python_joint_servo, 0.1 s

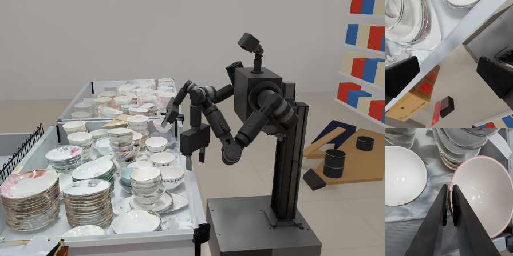R joints 157 -106 31 73 20 -117 -122, 494 -186 161, 46 -24 -86, -5 -97 24, 5. L joints -137 -65 118 -115 -60 136 -13, 372 415 194, 0 -1 -100, -68 -73 1, 86. Camera 530 1775 856, -10 -93 -34, -99 11 0
right.servo_j([2.734, -1.842, 0.534, 1.270, 0.341, -2.035, -2.135])
right.gripper.move(0.005)
left.servo_j([-2.387, -1.142, 2.063, -2.006, -1.051, 2.373, -0.220])
left.gripper.move(0.086)

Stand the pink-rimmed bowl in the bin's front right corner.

right.servo_j([2.731, -1.842, 0.532, 1.279, 0.334, -2.038, -2.121])
right.gripper.move(0.000)
left.gripper.move(0.085)
